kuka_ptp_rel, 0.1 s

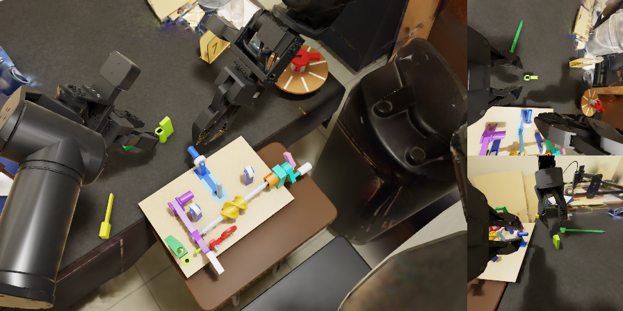R joints 91 -156 -59 -66 -155 41 3, 461 31 105, -4 71 -70, 2 -70 -71, 22. L joints -59 35 -66 -76 17 37 -53, 557 107 77, 13 -50 -86, -98 -22 -2, 40. Camera 134 182 787, 35 -24 -91, -58 -82 0

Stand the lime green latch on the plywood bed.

R: GRIP(22.0)
L: PTP_REL {A1 -0.03, A2 -0.34, A3 -0.09, A4 0.48, A5 -0.05, A6 -0.17, A7 -0.02}
L: GRIP(41.4)
